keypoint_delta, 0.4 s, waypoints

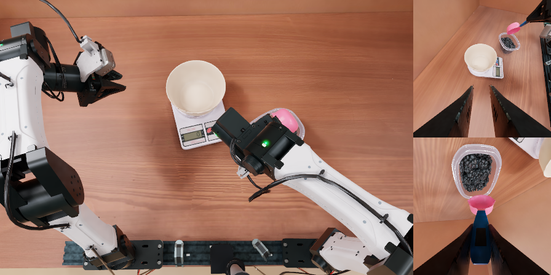R 156 693 246, 41 73 55, -60 -24 76, 27. L -216 655 353, 73 63 25, 33 -1 -94, 30. Camera 902, -2 95 31, 100 2 0

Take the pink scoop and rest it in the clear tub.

R496506502492486524523499483 L494504504504496496501495505
